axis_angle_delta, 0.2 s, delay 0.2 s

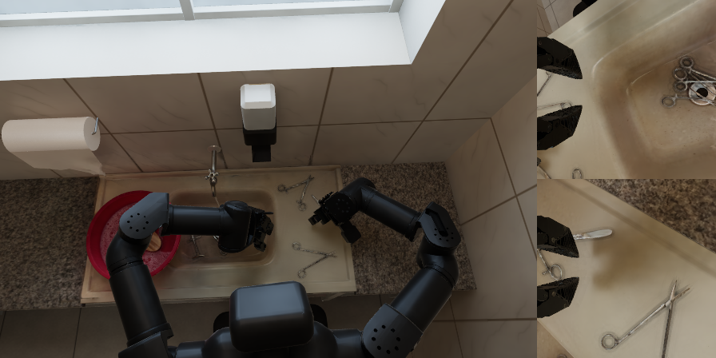R 436 -213 52, 17 11 -98, -53 85 0, 29. L 350 -14 102, -9 -19 -98, 90 -43 0, 39. Camera 70 -10 1346, 38 -2 -92, -8 -100 -1

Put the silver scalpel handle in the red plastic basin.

right position: 6.8 -2.0 -1.0; rotation: 0.06 -0.16 0.98 3.4; gripper: 2.5
left position: 0.0 0.0 0.0; rotation: 0.50 0.78 0.37 0.1; gripper: 4.0
